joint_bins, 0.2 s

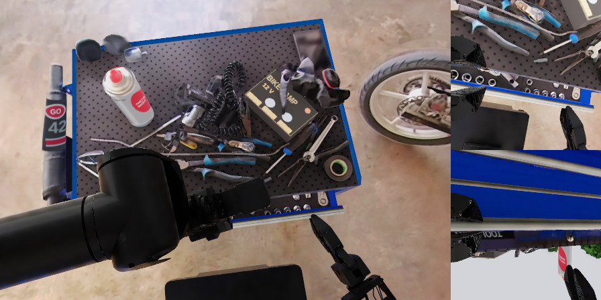R joints 47 -25 -10 -117 74 -21 -25, 330 -221 -51, 90 43 0, 0 0 100, 12. L joints 65 152 78 -112 110 65 7, 370 -8 57, 10 -28 -95, -98 -18 -5, 26. Camera 308 -14 761, 27 -2 -96, -13 -99 -2

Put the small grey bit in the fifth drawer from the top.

110 126 132 135 123 127 138 0 132 149 126 162 136 118 129 73
